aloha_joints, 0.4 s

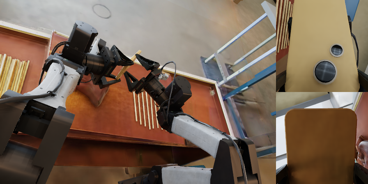R joints -5 76 27 42 -33 103, 385 -174 220, 88 46 -10, -21 21 -95, 77. L joints -27 104 71 8 62 -80, 343 -113 242, -2 -98 -20, 20 -20 96, 76. Camera 7 200 728, 40 -53 -75, -26 -85 47
[-0.472, 1.816, 1.239, 0.144, 1.074, -1.390, 0.77, -0.092, 1.335, 0.478, 0.741, -0.573, 1.795, 0.79]

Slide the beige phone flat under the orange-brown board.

[-0.471, 1.817, 1.240, 0.148, 1.080, -1.394, 0.64, -0.092, 1.335, 0.478, 0.762, -0.578, 1.785, 0.92]
